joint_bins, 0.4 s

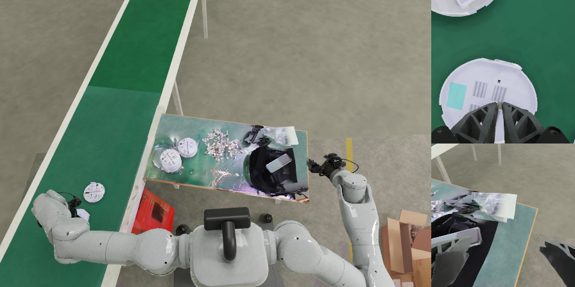R joints -143 -37 143 -117 60 37 17, 389 -442 219, 80 15 -58, 16 -99 -3, 79. L joints 5 -9 43 -44 -42 6 -57, 221 693 20, -1 0 -100, -57 -82 1, 4. Camera -105 27 1299, 49 -1 -87, -5 -100 -2

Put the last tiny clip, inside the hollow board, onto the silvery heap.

128 128 128 128 128 128 128 255 89 153 113 101 177 152 105 0
